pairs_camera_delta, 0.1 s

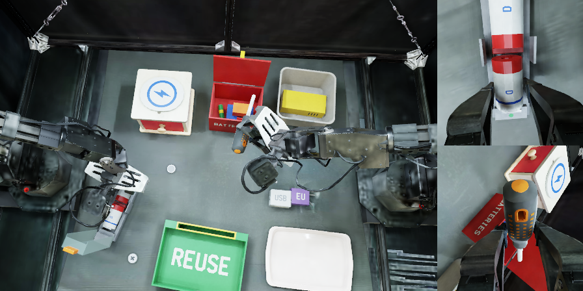R 61 -32 772, -61 -11 79, -56 -64 -52, 29. L -250 118 896, -9 49 87, -94 -32 9, 32. Camera 923, 1 -30 -95

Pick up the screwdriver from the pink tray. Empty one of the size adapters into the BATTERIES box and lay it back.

R: position x=+0 y=+0 z=+0 rotation rx=+0.0 ry=-0.1 rz=+0.0 grip=-14 | L: position x=-5 y=+1 z=+7 rotation rx=+0.0 ry=-1.7 rz=+0.4 grip=-10
